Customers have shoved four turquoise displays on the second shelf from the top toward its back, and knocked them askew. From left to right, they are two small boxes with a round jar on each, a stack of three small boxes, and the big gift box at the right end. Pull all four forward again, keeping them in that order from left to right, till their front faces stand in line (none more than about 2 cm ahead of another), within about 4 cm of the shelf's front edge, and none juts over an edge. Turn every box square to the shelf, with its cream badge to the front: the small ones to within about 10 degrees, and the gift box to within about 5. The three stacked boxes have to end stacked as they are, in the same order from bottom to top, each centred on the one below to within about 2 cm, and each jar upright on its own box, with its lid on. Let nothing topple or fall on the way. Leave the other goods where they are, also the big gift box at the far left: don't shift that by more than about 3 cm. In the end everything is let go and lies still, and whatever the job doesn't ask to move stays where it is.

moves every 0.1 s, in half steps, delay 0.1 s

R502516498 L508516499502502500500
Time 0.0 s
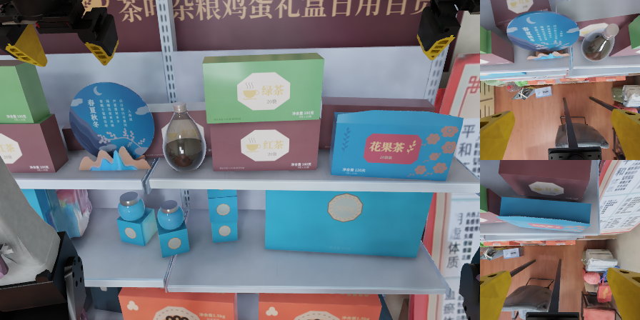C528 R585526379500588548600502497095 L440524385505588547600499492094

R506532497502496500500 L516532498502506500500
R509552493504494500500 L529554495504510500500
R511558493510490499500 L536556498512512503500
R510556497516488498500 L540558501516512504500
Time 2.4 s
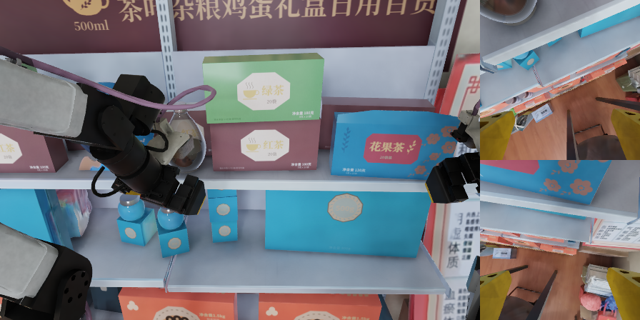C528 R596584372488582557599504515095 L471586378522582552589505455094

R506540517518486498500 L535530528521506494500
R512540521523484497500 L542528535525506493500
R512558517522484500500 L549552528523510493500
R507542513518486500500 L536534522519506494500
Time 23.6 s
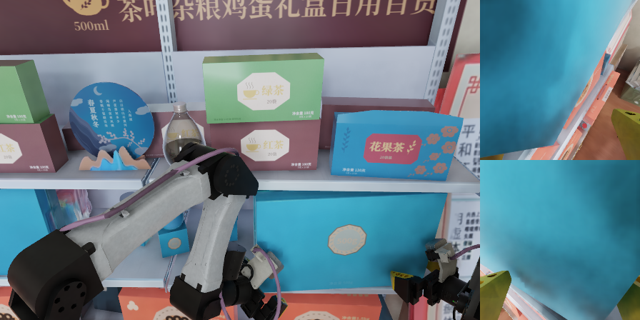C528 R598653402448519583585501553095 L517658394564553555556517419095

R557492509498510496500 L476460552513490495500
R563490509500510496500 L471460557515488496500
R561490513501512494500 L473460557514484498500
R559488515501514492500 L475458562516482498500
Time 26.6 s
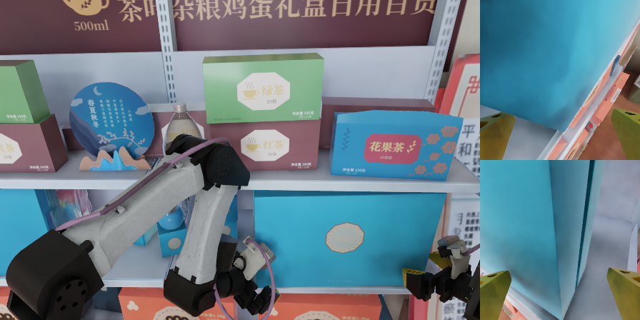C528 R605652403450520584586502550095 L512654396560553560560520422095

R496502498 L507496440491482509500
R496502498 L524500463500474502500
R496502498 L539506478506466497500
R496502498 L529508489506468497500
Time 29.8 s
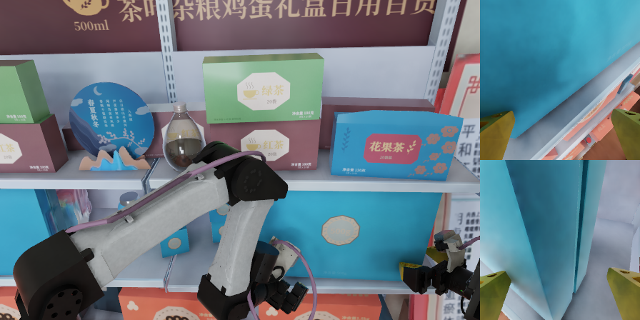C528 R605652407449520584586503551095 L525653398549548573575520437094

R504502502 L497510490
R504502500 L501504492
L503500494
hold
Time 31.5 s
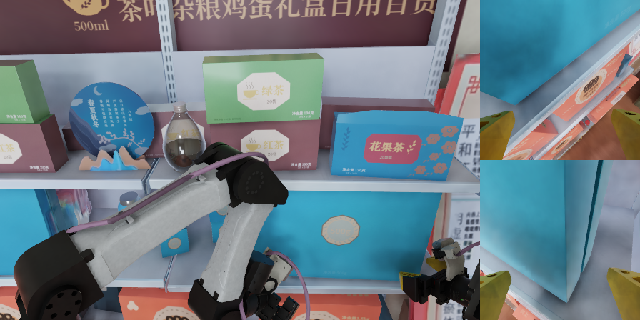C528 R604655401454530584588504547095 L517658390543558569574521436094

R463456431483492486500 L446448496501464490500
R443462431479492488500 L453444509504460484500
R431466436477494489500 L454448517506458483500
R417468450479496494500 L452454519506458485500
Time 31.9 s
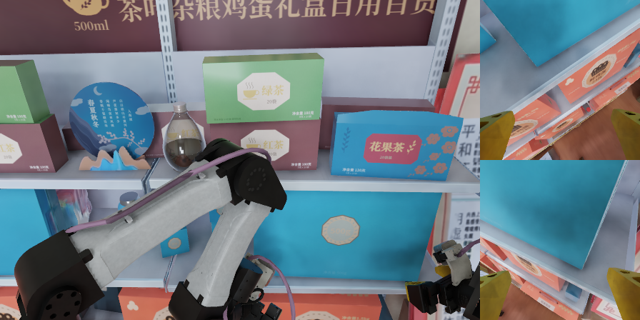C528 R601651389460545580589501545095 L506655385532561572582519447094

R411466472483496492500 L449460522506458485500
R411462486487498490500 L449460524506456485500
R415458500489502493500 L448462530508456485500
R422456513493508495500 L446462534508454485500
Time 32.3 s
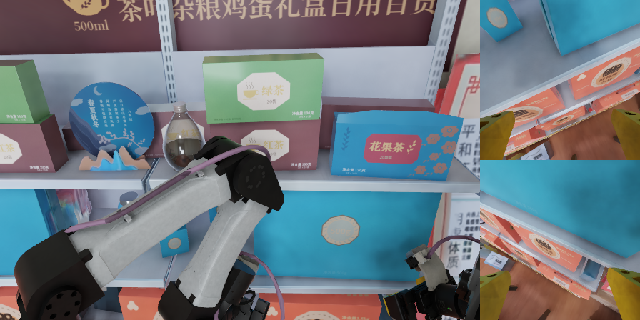C528 R586651381461561570588502547095 L497653384522561576591515461094

R423456521494510495500 L444466534508456485500
R423456523496512498500 L442466534510456487500
R421458523496514502500 L442468534510456487500
R421460525498516504500 L442468534510456487500
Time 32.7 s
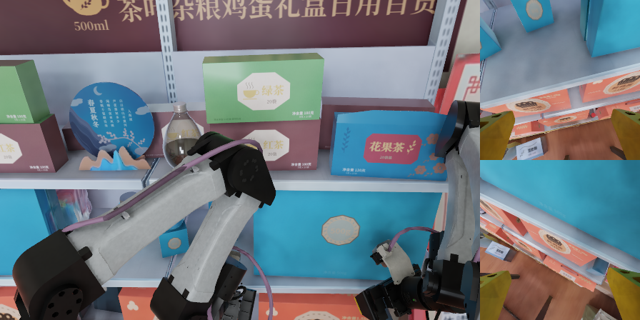C528 R572649381466569564588499547095 L489651386510560580597511479094

R447462524501516506500 L461472528509468491500
R445466522501516508500 L458472529509468491500
R437468519499518510500 L452474533511466493500
R418470517497514510500 L439474537511460491500
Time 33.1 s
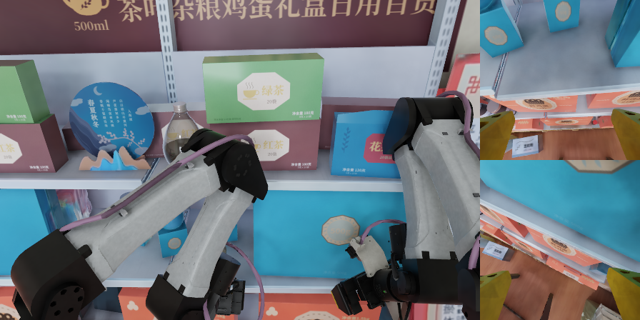C528 R562648383472572563590497543095 L482650389501558582600508494094

R401470517501512512500 L435474545513458491500
R408476516500516514500 L436474551513458493500
R418484515498518514500 L441474556515462494500
R443486510496516514500 L457476545513470495500
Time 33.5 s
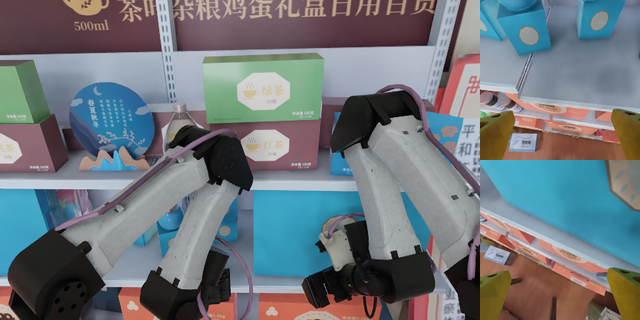C528 R547646386474571565591496542095 L472649394488555583599504512094

R453486509498516514500 L463478544510476497500
R457488505500514514500 L471480545510482499500
R455490505502510514500 L472480549510482501500
R454490501500506514500 L475482545508484503500
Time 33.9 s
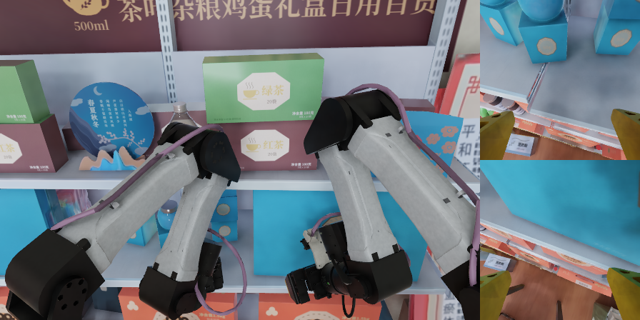C528 R540645387478570568594496535095 L467648399480552583597500523094

R462494498501506512500 L478484538506488505500
R470496495497504512500 L480484532506490505500
R471498493497502512500 L480484530504490504500
R473500491497502510500 L481484528504490504500
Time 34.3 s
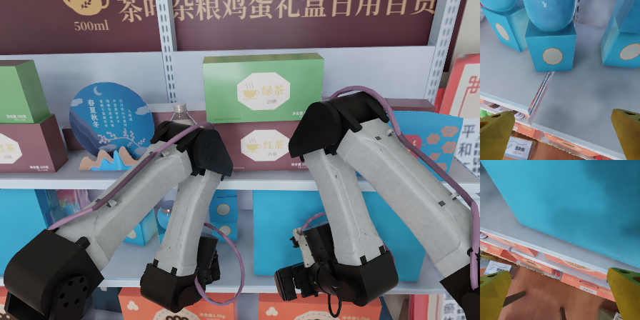C528 R535645389479567571595496532095 L465647404477549584596499527094

R471498491497500510500 L481484528504492504500
R471500489497500510500 L483484528504492504500
R479502486495498509500 L485484524504492504500
R485502486493498509500 L490484519502494504500
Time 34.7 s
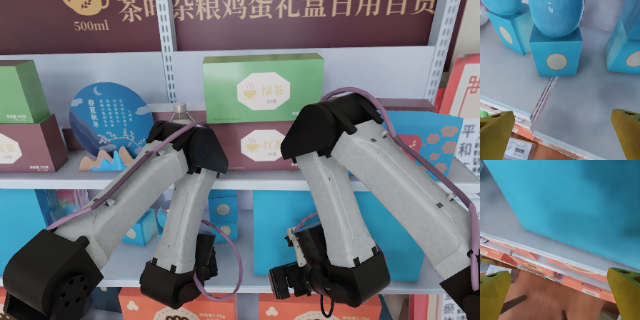C528 R532644390480565573595496530095 L463647406475548584596499530094

R490504485493496509500 L492486513502496504500
R490504485493496509500 L492486513502496504500
R490502485493496509500 L492484513502496504500
R490502485493496509500 L492484513502494504500
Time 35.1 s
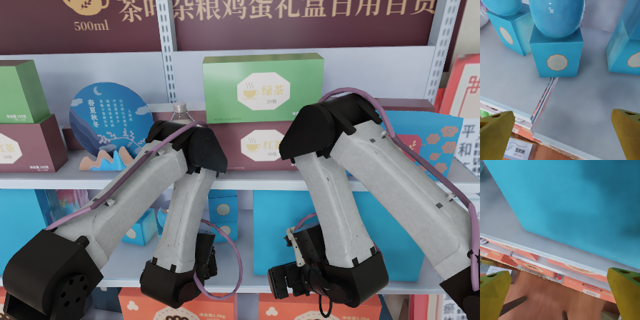C528 R532644390480565573596497529095 L463647406474548584596499530094

R490502485493496507500 L493486511502496502500
R489502489495496506500 L495490509
R491500491496496504500 L496498502
R493500495
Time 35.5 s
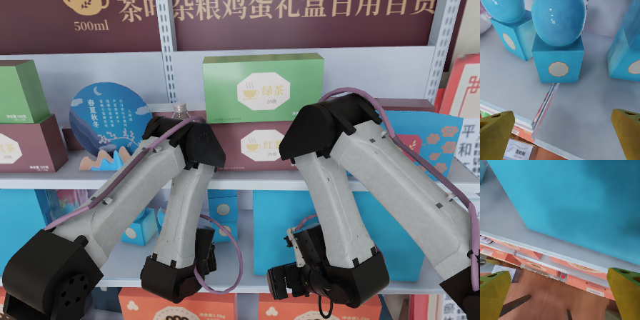C528 R531645389478566572595500530095 L462646408473547584595500531094

R496498498
R498496502
R498496504
R498494504
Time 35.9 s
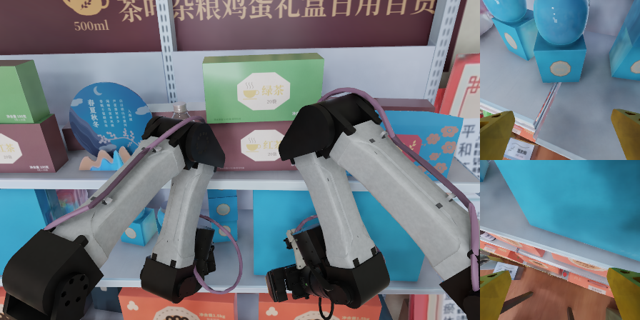C528 R530646388477567570595501531095 L462646408472548583595501532094

R497494506
R497494506
R499494506
R499494506
R499494506
R500494504
R500496504
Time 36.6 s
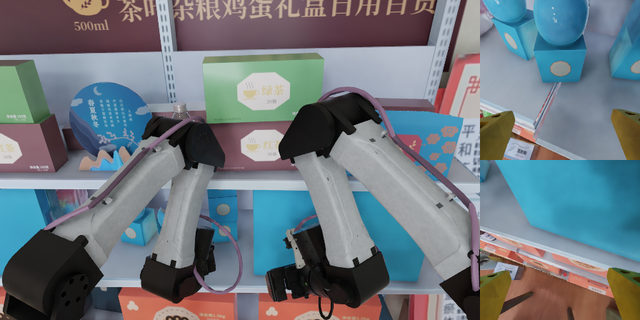C528 R530645388476567570595501531095 L462646408472548583595501532094

hold
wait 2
L494500519
L488500537
L479500562
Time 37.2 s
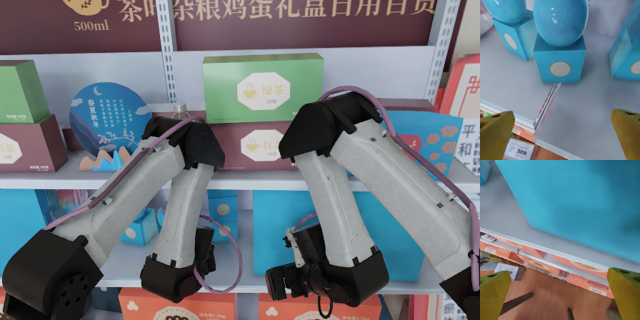C528 R530645388476567570595501531095 L461646409472547584595500532094

L471502577
L482506554496504502500
L489510545494508501500
L492514537492508503500
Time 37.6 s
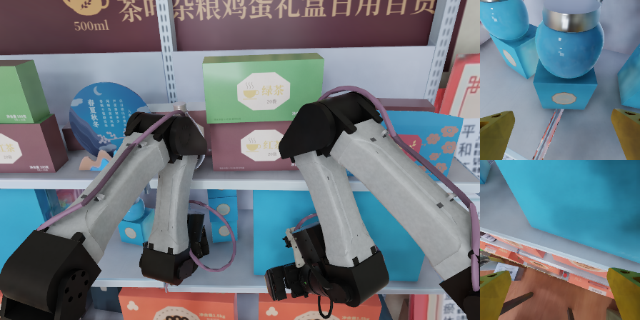C528 R530645388476567570595501531095 L456644420469545584594498535094

L494514536492508501500
L492510531494506501500
L496508516494506501500
L501508508494506499500
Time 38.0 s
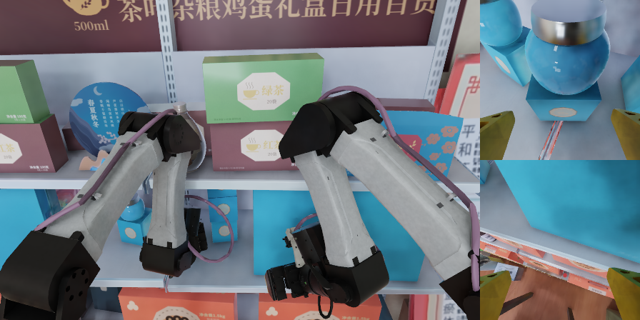C528 R530645388476567570595501531095 L455646425471546584594500533094

L501504510
L498502514
L498500522
L497498524
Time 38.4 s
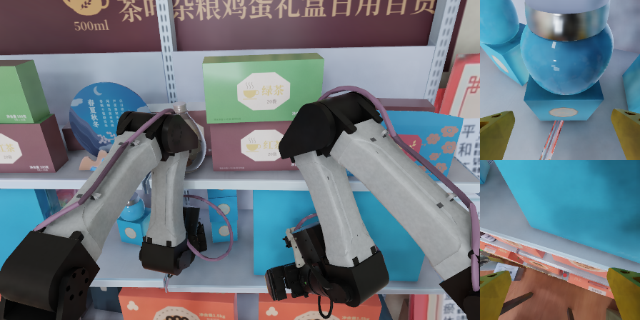C528 R530645388476567570595501531095 L455646426471548583595501532094

L495500528
L493500527
L495500526
L496500522
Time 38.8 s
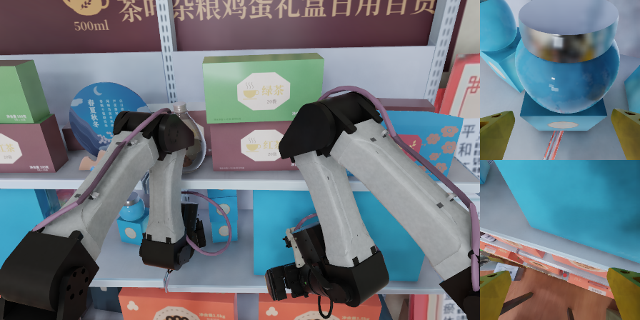C528 R530645388476567570595501531095 L454646429471547583595500532094

L500502514498504500495
L501500512500504500495
L501500508500502500492
L501500508500502498492
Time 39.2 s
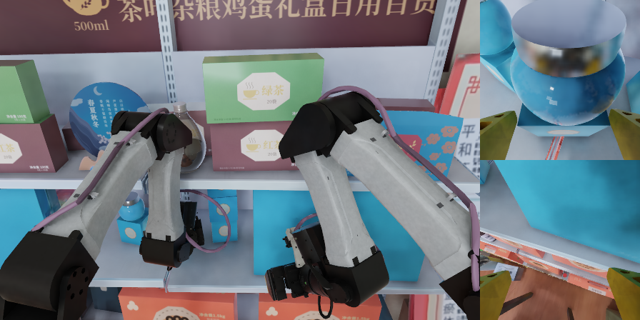C528 R530645388476567570595501531095 L453646430472548583595501532089

L501500506500502498492
L501500506500502498492
L499500506500502498492
L500500504500502500492
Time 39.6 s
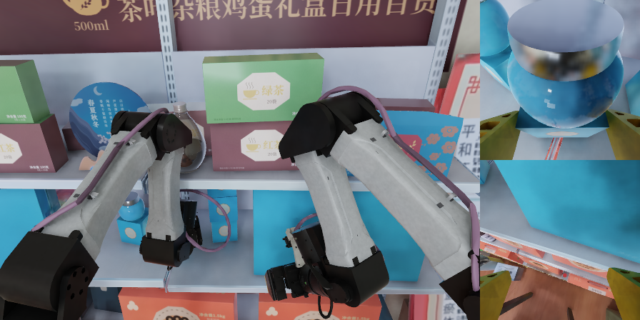C528 R530645388476567570595501531095 L453646431472548583595501531077

L500500502500502500492
L502500502500502500492
L502500500500500500492
L502500500500500500492
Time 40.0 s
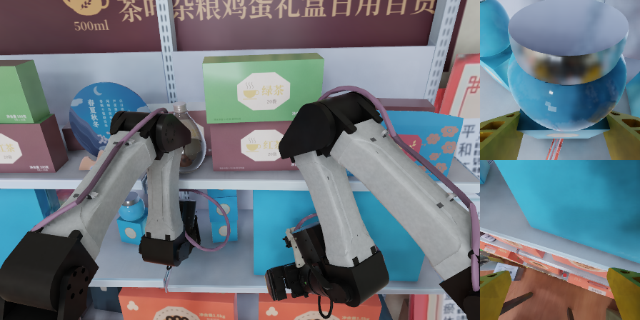C528 R530645388476567570595501531095 L453646431472548583595500531071

L502500500500500500495
L502500500500500500506
L502500498500502500500
L503500494498504500500
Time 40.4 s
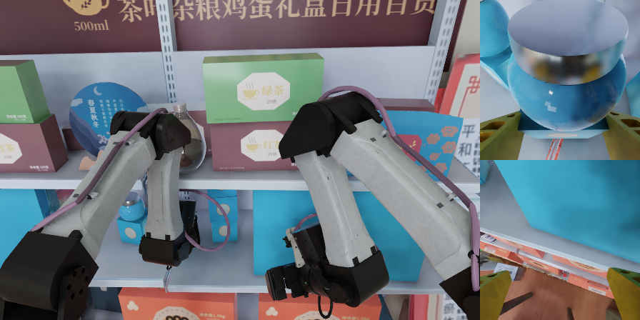C528 R530645388476567570595501531095 L453646431472548583595500531070

L502498484498510500500
L501498474496514500500
L503496458494522499500
L504496450492528497500
L504496446492532497500
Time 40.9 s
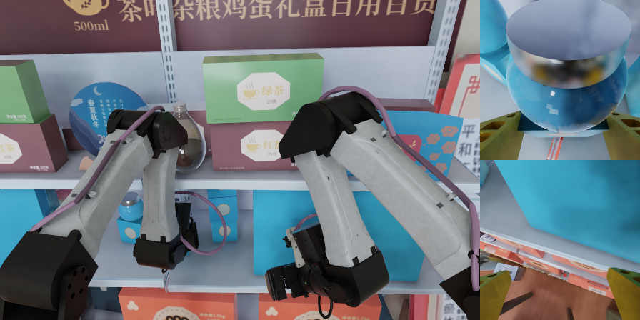C528 R530645388476567570595501531095 L453646427479550584597500524070

L506494450492532497500
L507494458496526498500
L510494465496524498500
L509492471498522498500
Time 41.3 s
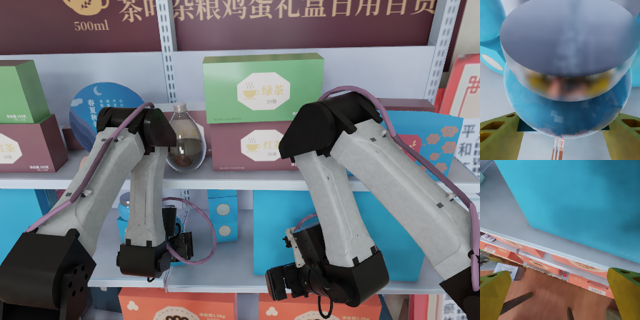C528 R530645388476567570595501531095 L453647420491555583599500511071

L509492473498518498500
L509492477500516498500
L508490479500516498500
L508490479500514498500
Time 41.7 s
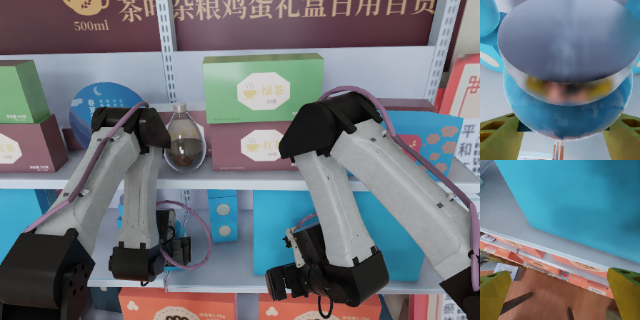C528 R530645388476567570595501531095 L453647417497557582600500503071

L506490479500514498500
L506490485500512498500
L505490491502508498500
L507490495502504498500
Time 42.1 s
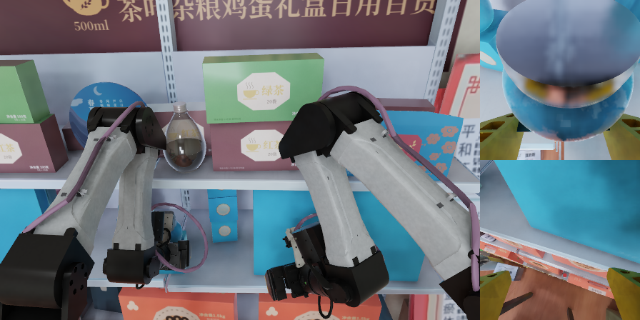C528 R530645388476567570595501531095 L453647414502558581600501497071

L507490495
L507490495
L505490494
L504490498
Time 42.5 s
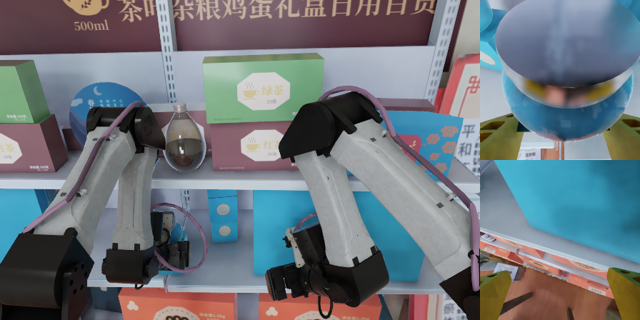C528 R530645388476567570595501531095 L454647414503559581600500496071

L504492502
L501492506
L499492506
L501492506
L501492506
L499492508
L499492506
L499492506
L501492506
L501492506
L499492506504500498523
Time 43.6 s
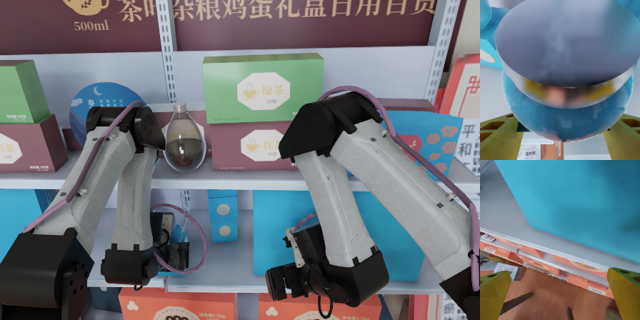C528 R530645388476567570595501531095 L454646413503559581600500496071

L499494506504500498523
L500496504504500500515
L501508494
L499512490
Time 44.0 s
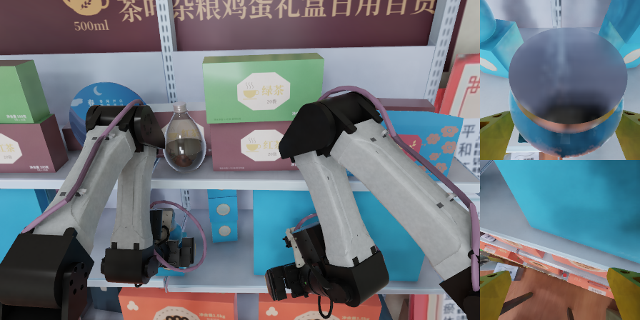C528 R530645388476567570595501531095 L454644415504556583600499496093

L497514490
R488502499506502503500 L495512473490500501500
R474504499510504503500 L493510459486502500500
R448508500519510506500 L478506441482506502500
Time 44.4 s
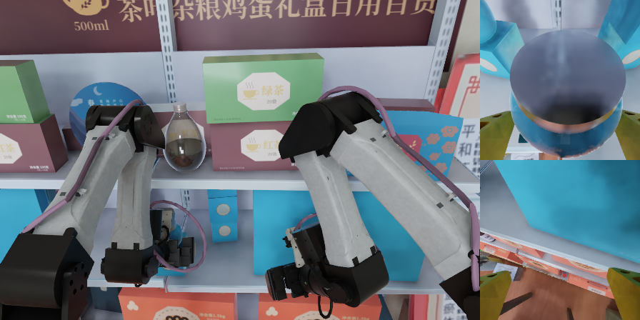C528 R529644388477566571595500531095 L454644414504556583600499496093

R427514502525514509500 L465498434480510502500
R438518499523518509500 L459492449486510502500
R447518506523522509500 L449492472492514503500
R452518513523528509500 L447496488498520502500
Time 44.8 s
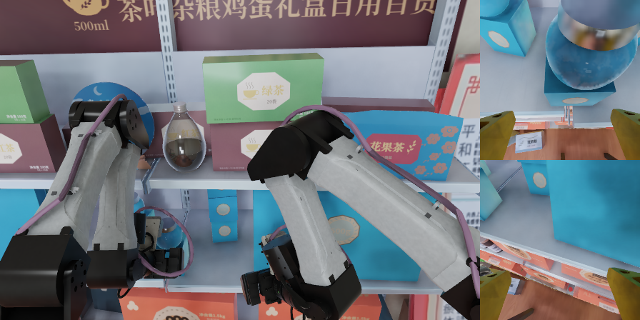C528 R515645389475557578595500531095 L448644404505564577600499495093

R450522514523528507500 L442498493500522502500
R448528514522526504500 L442502499500524500500
R454534515518526500500 L447508506500528500500
R464540518515526496500 L455514509498528498500
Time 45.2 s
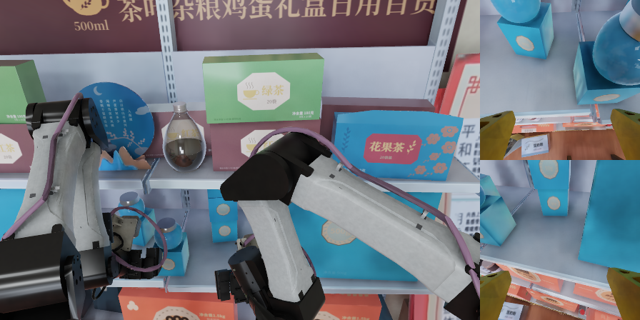C528 R501645393478542588597503522095 L435642404507561579600500492093

R471544527515526494500 L456522511496528496500
R472548535515526494500 L462528512495530493500
R480552536513524491500 L469530511493528491500
R493552545511522489500 L475528521495526489500
